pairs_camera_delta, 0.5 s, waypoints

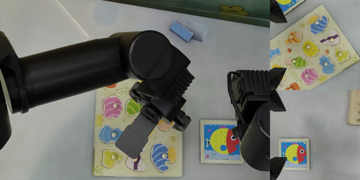R 234 44 940, 0 20 98, -3 98 -20, 95. L 53 50 938, 0 20 98, -81 -57 11, 95. Camera 1035, 0 -20 -98

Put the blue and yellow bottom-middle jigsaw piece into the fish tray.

done
